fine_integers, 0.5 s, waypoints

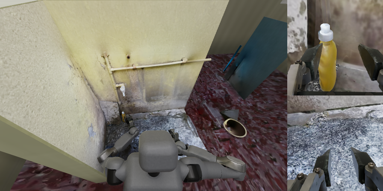R 421 -213 253, 79 14 -59, 16 -99 -1, 32. L 657 257 199, 88 39 -26, 40 -91 -1, 54. Camera -127 62 1368, 70 -2 -72, -1 -100 1
42058,-21310,25267,-27246,-2121,-13744,3167,65651,25737,19852,-22563,-4684,-17307,5372

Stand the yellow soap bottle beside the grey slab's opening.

done
